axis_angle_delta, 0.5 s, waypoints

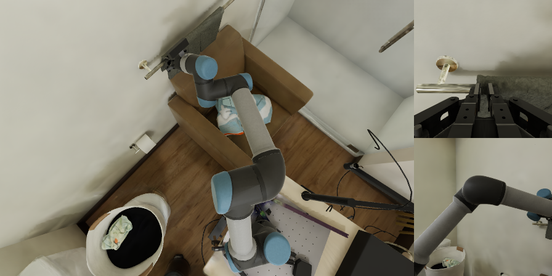R 841 -409 333, 81 -10 -58, -13 -99 -2, 10. Camera 389 -60 1102, 13 -18 -98, -82 -57 0

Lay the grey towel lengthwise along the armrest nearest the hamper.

position: -14.4 0.8 13.7; rotation: 1.00 0.01 0.02 32.1; gripper: 0.0
